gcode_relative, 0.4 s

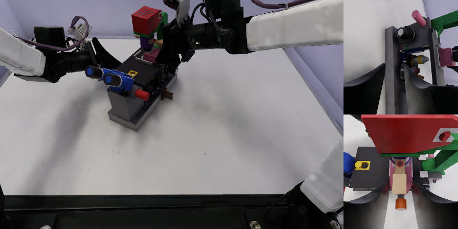R 401 -25 169, 44 82 -36, 88 -47 0, 42. L 454 119 81, 56 -78 -27, -32 -51 80, 37. Camera -85 -25 483, 64 -4 -76, -3 -100 3

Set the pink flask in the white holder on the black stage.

T1 G91 G1 X5.4 Y7.2 Z-0.5 A0.2 B-0.4 C-0.4 S0.0
T2 G91 G1 X0.0 Y0.0 Z0.0 A0.0 B0.0 C0.0 S37.8
